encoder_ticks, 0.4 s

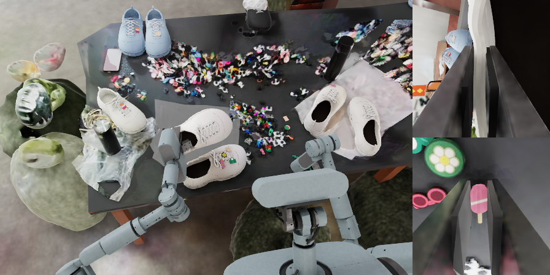R joints -33 111 -103 101 -19 -102 -19, 530 -266 24, 24 5 -97, -46 88 -7, 11. L joints -156 -68 155 -118 30 71 11, 623 194 235, 91 -16 -39, -42 -20 -88, 6. Camera 4 190 1244, 50 -8 -86, -16 -99 0
1674,3315,874,3198,1833,889,1833,11,268,1270,3808,711,2386,2860,2168,6

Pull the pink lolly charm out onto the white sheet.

1682,3272,831,3213,1877,860,1882,41,268,1270,3808,711,2386,2860,2168,0
